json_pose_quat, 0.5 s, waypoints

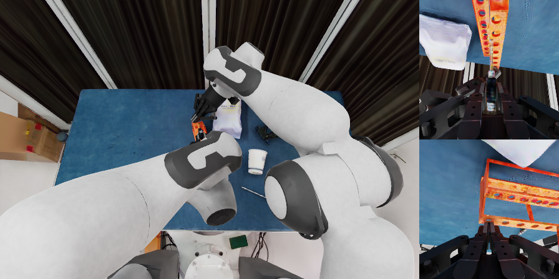R 587 97 110, -38 56 -74, -83 -56 0, 1. L 483 62 170, 81 23 -55, -31 95 -6, 14. Camera 183 15 879, 38 3 -92, 8 -100 0
{"right": {"position": [0.587, 0.097, 0.110], "rotation": [0.167, -0.824, 0.436, 0.322], "gripper": 0.001}, "left": {"position": [0.483, 0.062, 0.170], "rotation": [0.474, -0.153, 0.866, 0.047], "gripper": 0.014}}

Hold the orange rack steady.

{"right": {"position": [0.588, 0.098, 0.097], "rotation": [0.166, -0.826, 0.438, 0.316], "gripper": 0.000}, "left": {"position": [0.482, 0.062, 0.139], "rotation": [0.432, -0.145, 0.887, 0.074], "gripper": 0.000}}
